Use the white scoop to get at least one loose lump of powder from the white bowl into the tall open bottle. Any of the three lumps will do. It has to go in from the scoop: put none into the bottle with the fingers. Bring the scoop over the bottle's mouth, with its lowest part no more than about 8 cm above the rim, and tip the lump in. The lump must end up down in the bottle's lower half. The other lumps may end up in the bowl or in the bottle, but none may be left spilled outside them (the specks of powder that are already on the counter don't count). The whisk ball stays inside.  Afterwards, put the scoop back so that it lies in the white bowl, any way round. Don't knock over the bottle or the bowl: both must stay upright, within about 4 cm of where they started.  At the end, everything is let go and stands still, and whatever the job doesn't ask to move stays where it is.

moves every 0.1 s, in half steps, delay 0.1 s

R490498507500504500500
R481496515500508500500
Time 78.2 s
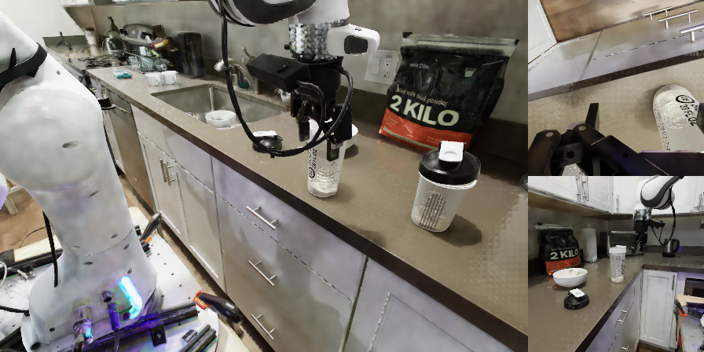C531 R526561371509599505457500591088e413456330

R455490539501518502500
R430484560503528501500
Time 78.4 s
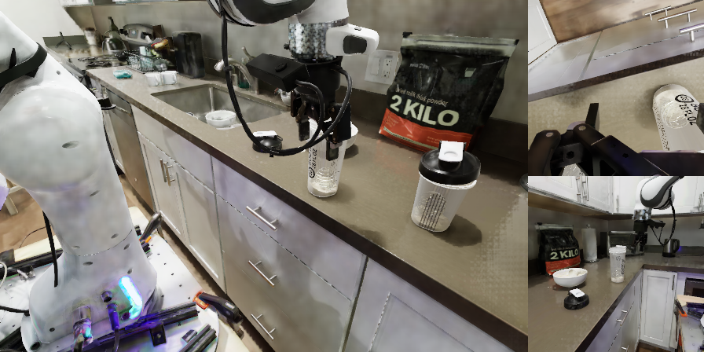C531 R526561372510599504459500591088e413456330

R414476590506540503494
R408472608506548503494
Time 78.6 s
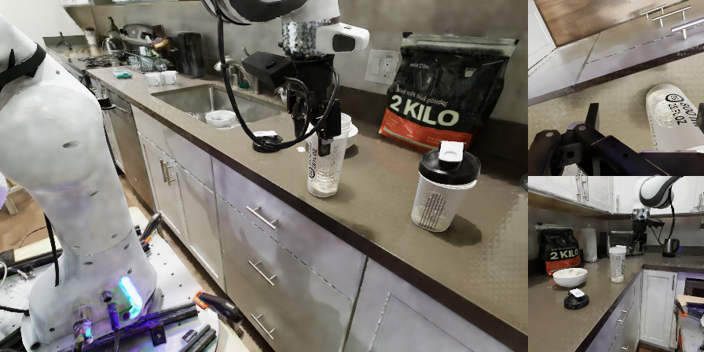C531 R521560379510599504468499595087e410457330

R423472624510552506492
R443476632511554508500
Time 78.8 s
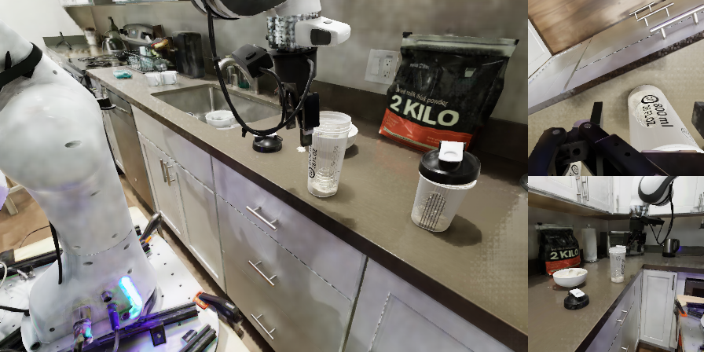C531 R516558386510599505476498597082e408457330

R474482636513556511494
R500484642515556515500
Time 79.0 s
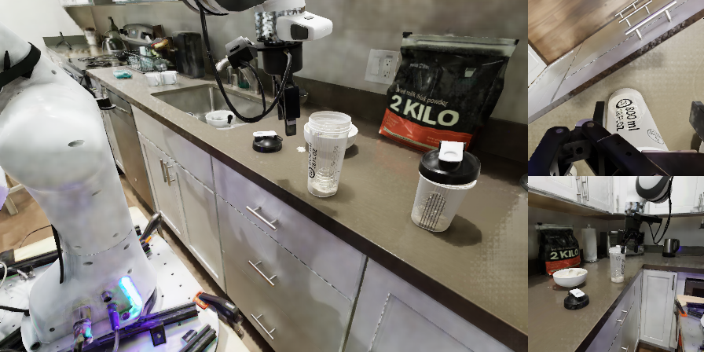C531 R512556396510599507489494599078e408457331

R530492647517556520494
R551498652521556523500
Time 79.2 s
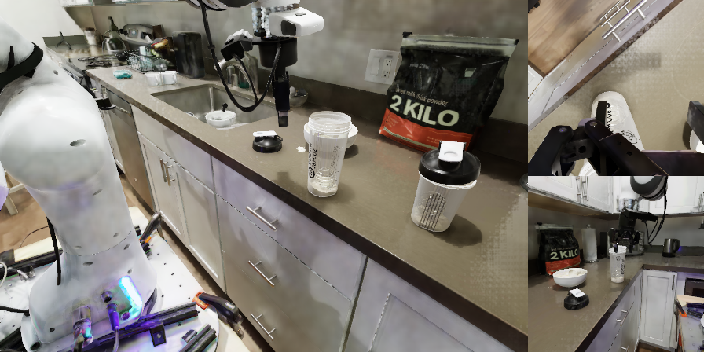C531 R511555405509599510503490599075e410456334

R572504650523556526493
R586510647526558527500
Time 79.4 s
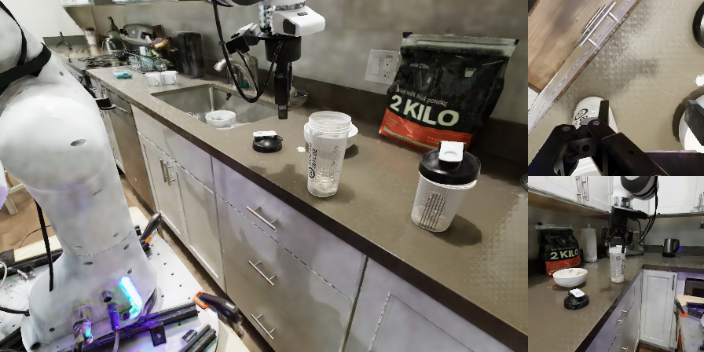C531 R513554415505599514517485597071e417455339

R595514633528558532494
R599516620532558535500
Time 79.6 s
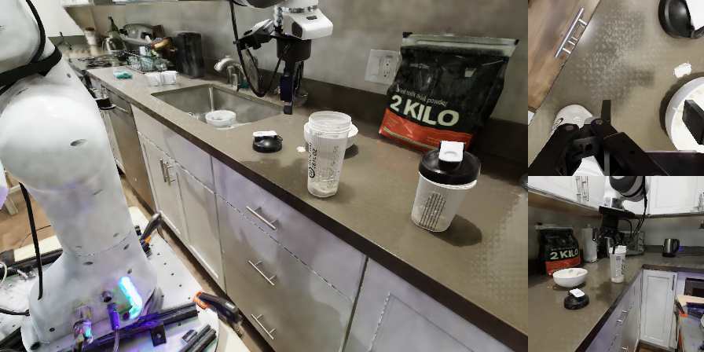C531 R520554427500598522535479591068e428454345

R605524596530554536495
R613530576528548532500
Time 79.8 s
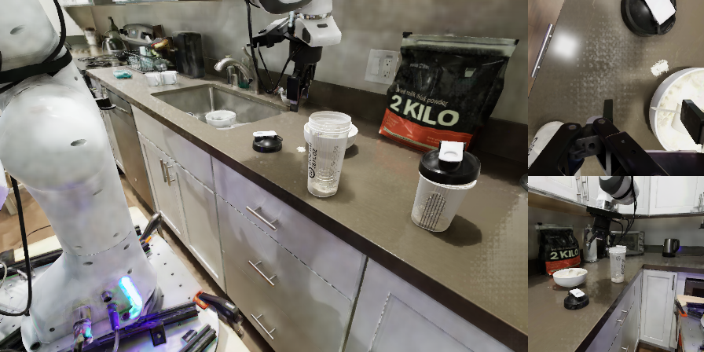C531 R526556435495595530549476584064e436454350

R619548564520536526500
R624562559514524518500
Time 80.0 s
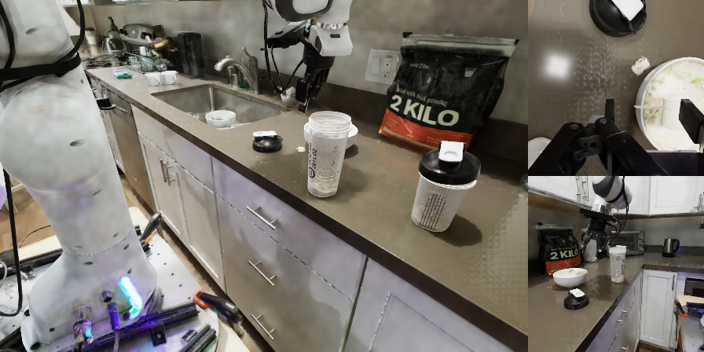C531 R533558439492593537559475577062e445456354

R621572558507514510500
R618576557506508506500
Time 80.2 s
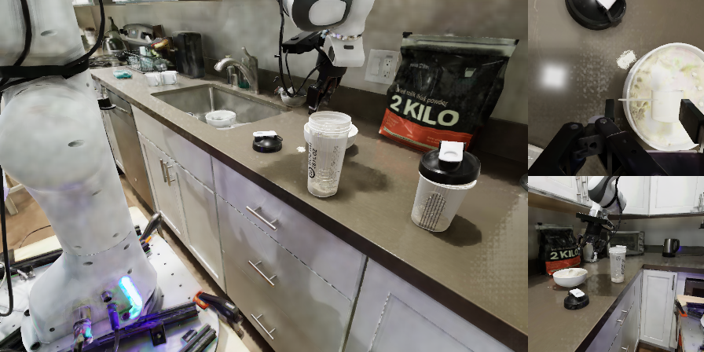C531 R539562441491592538562475574062e451458357

R596560549504506503500
R576544537
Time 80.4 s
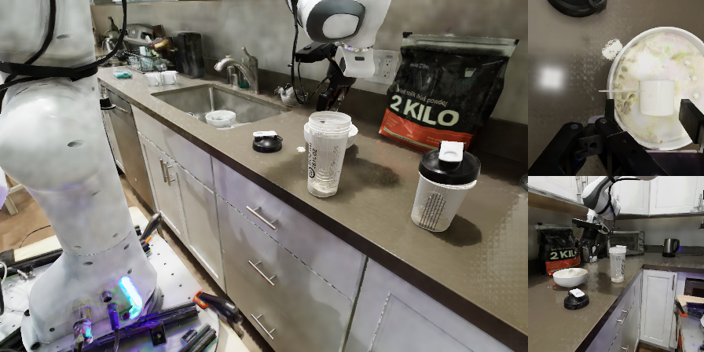C531 R546567445490592539564476573062e458461362

R552522525
R531506515
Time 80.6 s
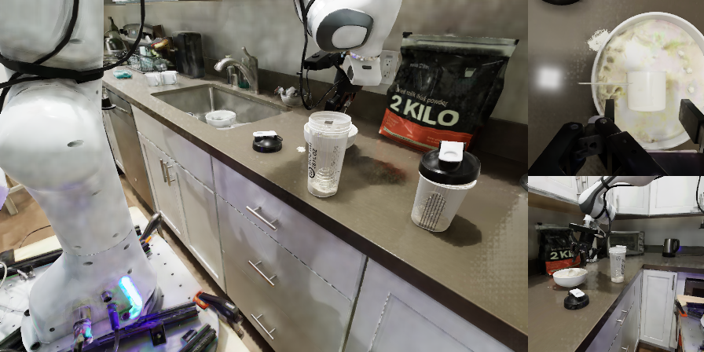C531 R551571447490592539564476573062e463464365

R520498508
R513496502
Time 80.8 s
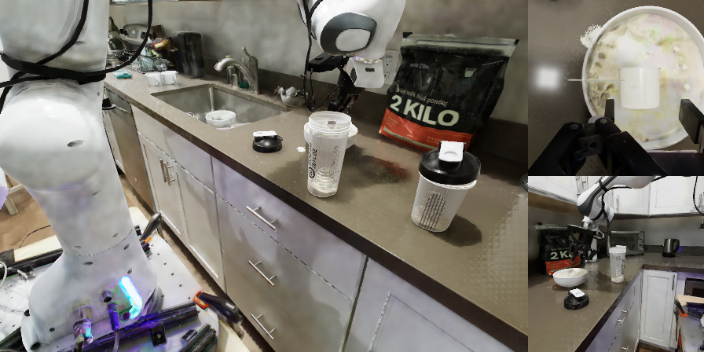C531 R553572449490591539564476573062e465466366

R509496500
R507498501
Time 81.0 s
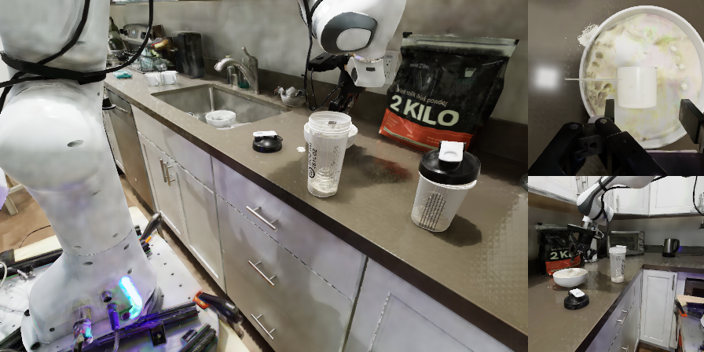C531 R553572449490591539564476573062e465466366

R507498501
R506498499
R506500499
R506500499
R506500499
R506500499
R506500499
R506500499
R504500500
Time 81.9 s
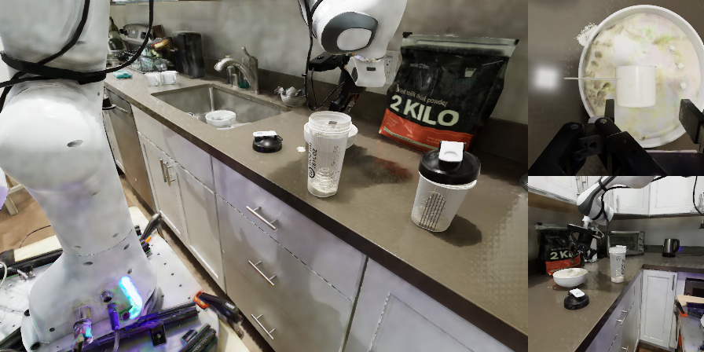C531 R554572449491591540565475572062e466466366

hold
hold
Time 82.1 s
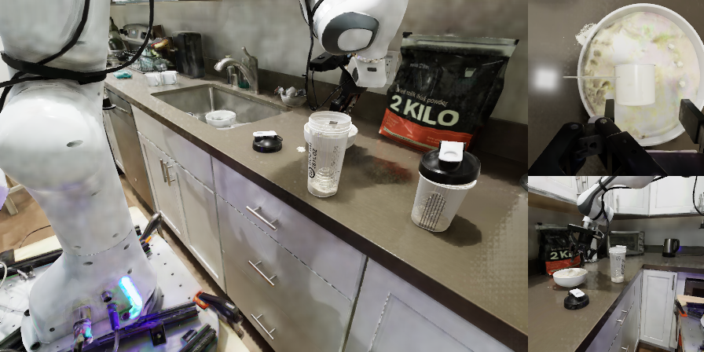C531 R554572448491591540565475572062e466466366

hold
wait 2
R498506501499498503500
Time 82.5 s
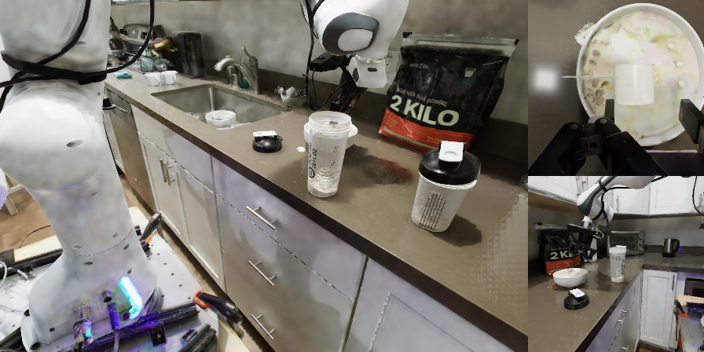C531 R554572449491591540565475572062e466466366

R497512504497498504500
R494526506494496506500
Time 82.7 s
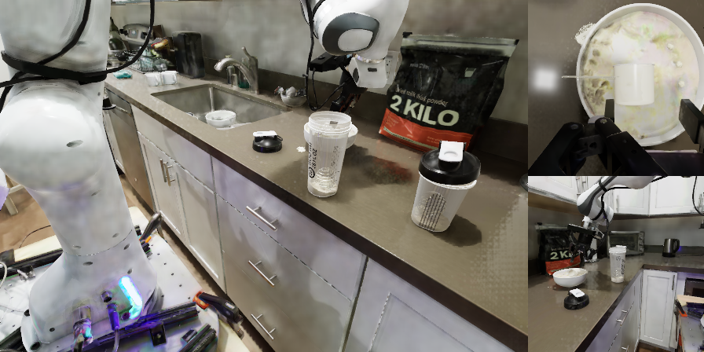C531 R554572449490591540565475572062e466466366

R490536507491496509500
R489532506491496509500
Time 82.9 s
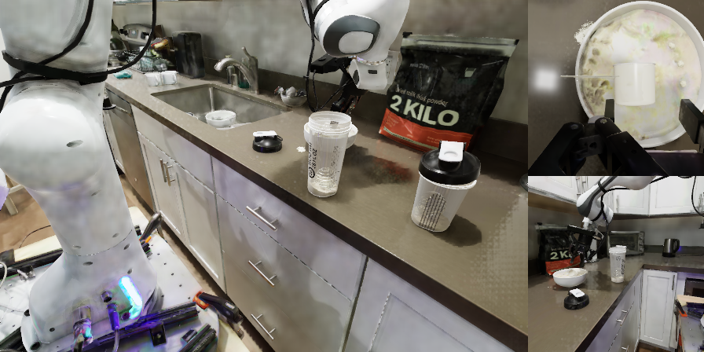C531 R555574449490591540565476572062e467467366

R488532507489496508500
R489528506489496508500
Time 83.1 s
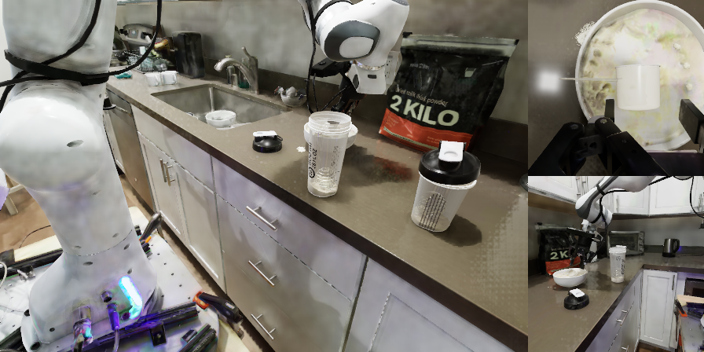C531 R554576450488591539565478572062e469468367

R488522504488498507500
R490520503489500508500
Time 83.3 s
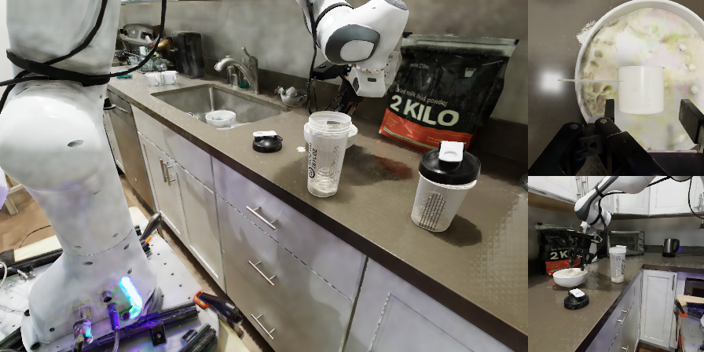C531 R554579450486591538564479574062e470469368

R491518500486500507500
R491518500486500507500
